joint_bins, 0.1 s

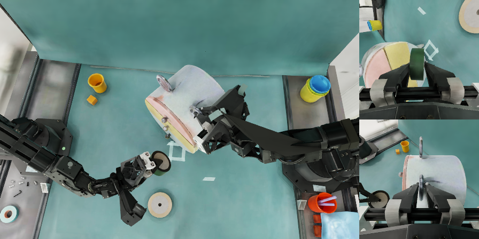R joints 13 -13 29 -61 53 85, 51 -68 272, 57 62 -54, 74 -67 0, 9. L joints -29 3 33 65 47 -16, -65 55 147, 42 -63 -65, -35 55 -76, 27. Camera -202 -29 873, 37 2 -93, 6 -100 0

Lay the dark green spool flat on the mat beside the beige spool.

128 128 129 128 128 128 0 123 128 129 127 130 126 0
